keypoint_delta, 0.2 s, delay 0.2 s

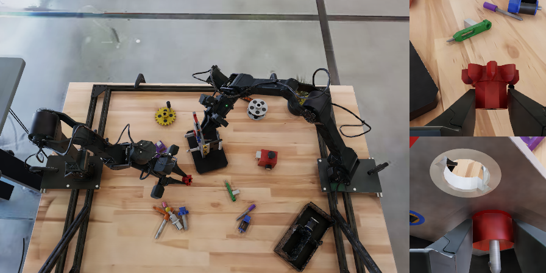R -9 943 446, -63 44 -64, -22 68 70, 26. L -74 966 268, 86 44 -25, -28 0 -96, 20. Camera 1030, 0 91 41, 100 0 0

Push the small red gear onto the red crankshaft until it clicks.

R502499501495518517507483481 L478486527499528553481529516
